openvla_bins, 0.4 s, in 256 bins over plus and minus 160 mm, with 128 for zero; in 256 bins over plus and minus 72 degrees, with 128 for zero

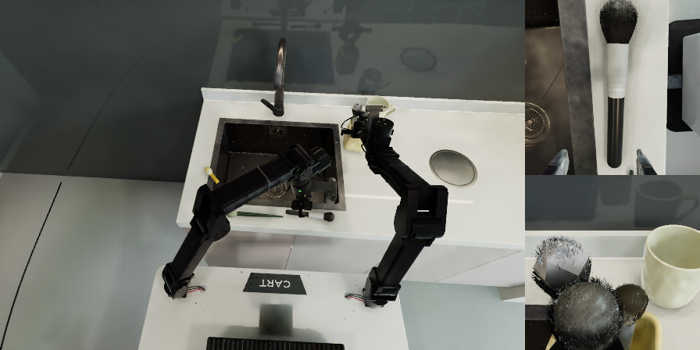R 355 -189 1024, 2 -61 79, 100 3 -1, 19. L 133 83 907, 22 52 83, -13 86 -50, 43. Camera 912, 0 -51 -86

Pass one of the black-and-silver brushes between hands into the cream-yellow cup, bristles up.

128 129 136 124 129 128 0 128 128 128 128 128 128 127
